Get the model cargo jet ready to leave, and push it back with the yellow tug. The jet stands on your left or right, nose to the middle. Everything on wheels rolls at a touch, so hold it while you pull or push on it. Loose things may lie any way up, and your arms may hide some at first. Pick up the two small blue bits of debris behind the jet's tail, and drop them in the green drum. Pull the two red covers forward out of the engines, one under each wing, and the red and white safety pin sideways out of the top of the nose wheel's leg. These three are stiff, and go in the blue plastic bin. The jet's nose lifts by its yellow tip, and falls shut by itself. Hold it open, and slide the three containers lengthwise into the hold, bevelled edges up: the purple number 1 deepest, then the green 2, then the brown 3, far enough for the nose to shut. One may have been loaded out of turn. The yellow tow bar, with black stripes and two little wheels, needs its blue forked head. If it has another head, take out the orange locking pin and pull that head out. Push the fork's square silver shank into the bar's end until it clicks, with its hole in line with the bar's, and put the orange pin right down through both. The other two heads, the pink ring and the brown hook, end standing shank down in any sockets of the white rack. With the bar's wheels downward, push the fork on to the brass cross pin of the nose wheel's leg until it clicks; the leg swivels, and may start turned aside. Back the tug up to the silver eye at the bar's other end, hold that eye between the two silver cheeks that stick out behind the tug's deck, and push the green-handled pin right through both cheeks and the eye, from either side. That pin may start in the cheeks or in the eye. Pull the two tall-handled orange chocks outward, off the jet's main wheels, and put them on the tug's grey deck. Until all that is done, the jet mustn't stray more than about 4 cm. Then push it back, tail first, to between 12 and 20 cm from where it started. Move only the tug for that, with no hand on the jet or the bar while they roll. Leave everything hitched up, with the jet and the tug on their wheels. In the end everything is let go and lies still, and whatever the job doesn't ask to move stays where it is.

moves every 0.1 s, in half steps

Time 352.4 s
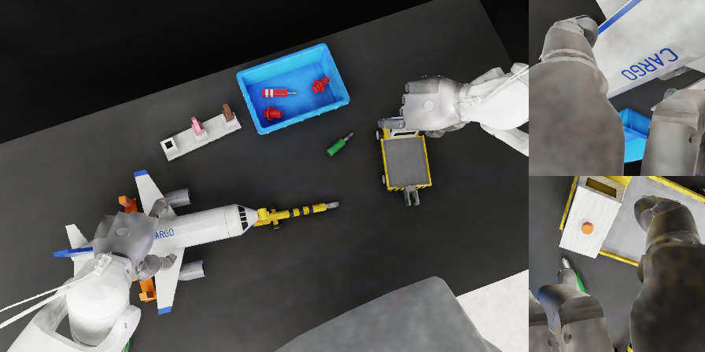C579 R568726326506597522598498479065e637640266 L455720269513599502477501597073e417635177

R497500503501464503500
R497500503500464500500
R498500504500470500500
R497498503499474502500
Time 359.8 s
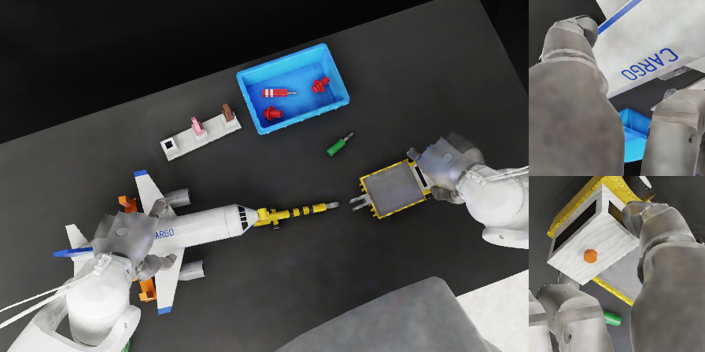C579 R578730301520597509542500409050e641624264 L455720269513599502477501597073e417635177

R504502491498514499490
R503502493500514500490
R502500494500512500490
R507504490498512499490
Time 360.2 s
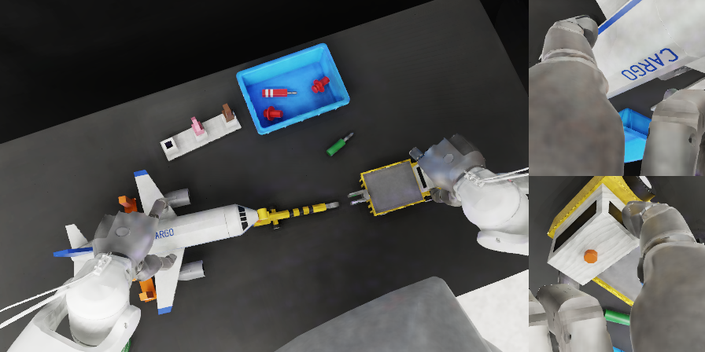C579 R578729301521598507533500406050e644630260 L455720269513599502477501597073e417635177

R507506488500514500490e526550455
R508508486496512500490
R511508485499514497490e520550454
R503506493503508497490e516560448
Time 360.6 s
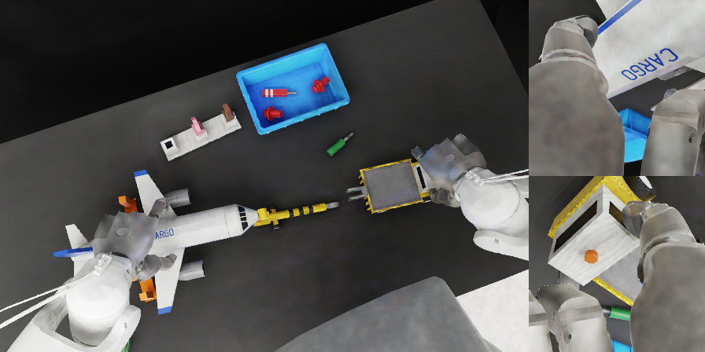C579 R577729300520598506528500404050e647637254 L455720269513599502477501597073e417635177

R509510489502508496490e513546460
R515508491500506496490e510526472
R515508491499504497490
R505504493
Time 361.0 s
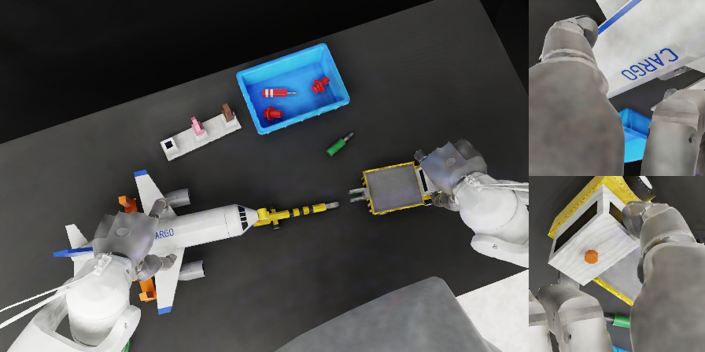C579 R579730299522598505525500403050e649643249 L455720269513599502477501597073e417635177

hold
hold
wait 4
L521492511498502499500e501502513
L573470532493508497500e503508549
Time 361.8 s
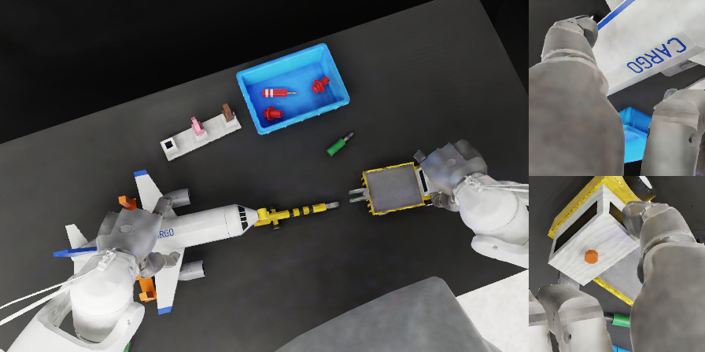C579 R579730299521598505525500403050e649643249 L459718270513599500478503598073e417635181

L630444543485516494500e510510583
L655430534483524495500e518506599
L642432513483528499500e521502592
L593452501488520502500e518498560
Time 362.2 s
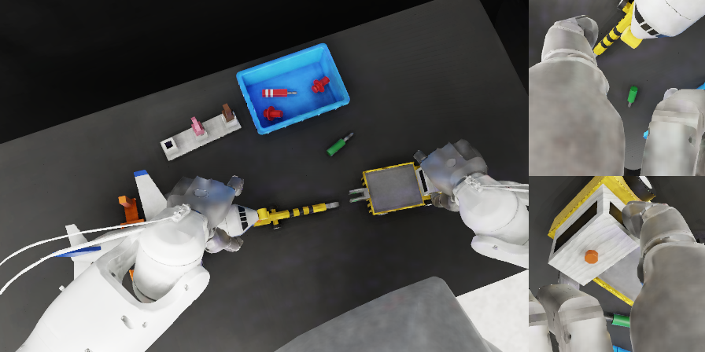C579 R579730299521598505525500403050e649643249 L487705276514598485494516599073e420636198

L538482499497508501500e508498523
L506498501
hold
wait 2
L504508506499502502500e503508508
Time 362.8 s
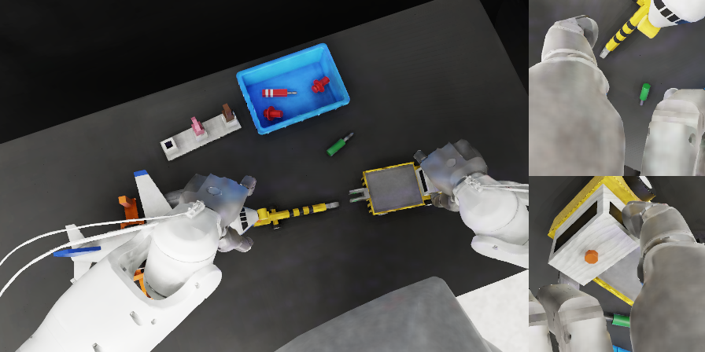C579 R579730299521598505525500403050e649643249 L490704276513598485496516599073e422638201

L514528523501506509500e518532529
L531552539500508515500e539562552
L553572549497508516500e563590562
L572584546494506515500e587612557
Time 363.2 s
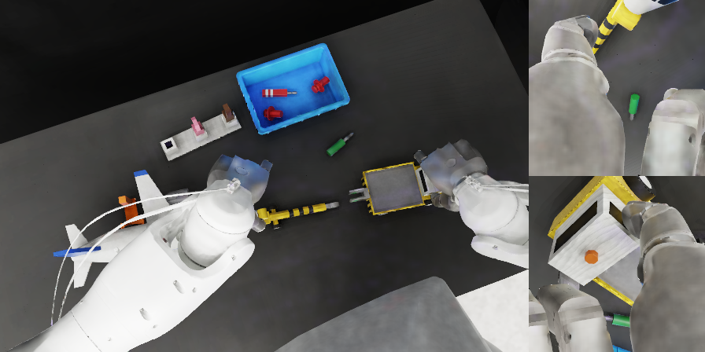C579 R579730299521598505525500403050e649643249 L497716286501599484499516599073e432651211

L585592530490500513500e606620541
L589592510485496509500e616614524
L586584491482494505500e613596505
L570568478483494504500e594570495
